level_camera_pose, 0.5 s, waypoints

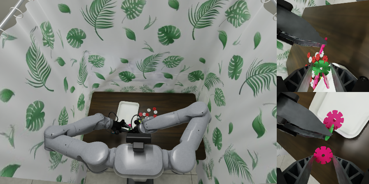R -66 1193 360, -51 86 5, 81 46 37, 31. L -90 1204 400, 82 58 -2, -54 75 -38, 31. Camera 1320, -1 85 52, 100 1 0
R483798340449586505581546537031 L477801350582558498446575462031

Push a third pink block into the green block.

R480800341448585505580548536024 L477801350582557498446575462024
